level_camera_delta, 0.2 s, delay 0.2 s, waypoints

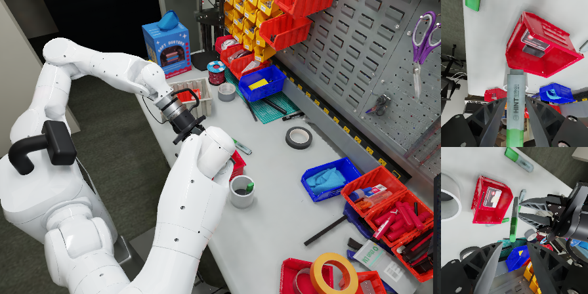R -29 647 522, 2 73 69, -73 -46 51, 31. L -58 731 574, 58 66 -48, 62 2 79, 24. Camera 902, -1 78 63, 100 1 0

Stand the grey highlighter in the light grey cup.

R497503504502498502501 L499499505504506493476
